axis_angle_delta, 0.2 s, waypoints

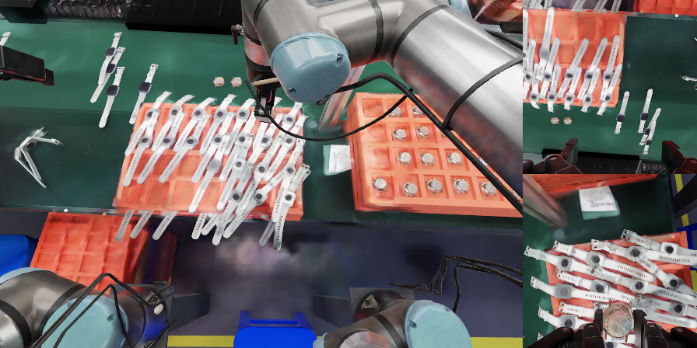R 434 -8 250, 4 1 -100, -98 17 -4, 35. L 368 370 416, 49 0 -87, -1 100 0, 88. Camera 76 -5 737, 39 1 -92, 1 -100 -1

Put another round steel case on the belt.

right position: 8.1 4.6 -0.4; rotation: 0.25 0.01 -0.97 2.1; gripper: 1.0
left gripper: 8.8
